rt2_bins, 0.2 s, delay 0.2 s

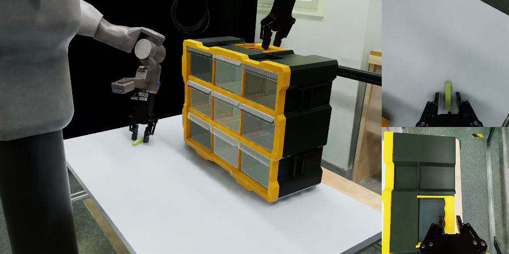R 576 -39 320, 8 37 -93, 100 -4 7, 28. L 341 247 17, -30 -16 -94, -47 88 0, 35. Camera -113 -732 478, 51 78 -37, 84 -55 0

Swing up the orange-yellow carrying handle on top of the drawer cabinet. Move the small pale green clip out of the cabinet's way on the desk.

0 128 128 128 129 128 128 255 128 129 128 129 128 127 255
